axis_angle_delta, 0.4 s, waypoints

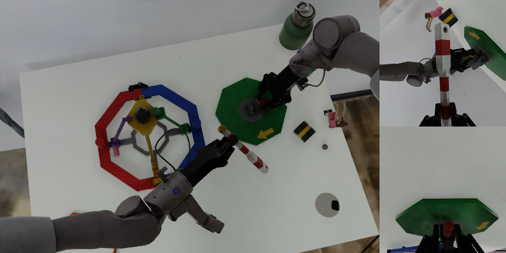R 483 -230 29, -15 52 -84, -96 -28 0, 25. L 371 -104 142, 52 -85 -11, 47 39 -80, 14. Camera 156 33 960, 31 -6 -95, -21 -98 0

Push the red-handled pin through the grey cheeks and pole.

right position: -0.2 0.1 -0.4; rotation: -0.10 0.97 0.23 0.6; gripper: 0.0
left position: 0.0 0.0 0.0; gripper: 0.0
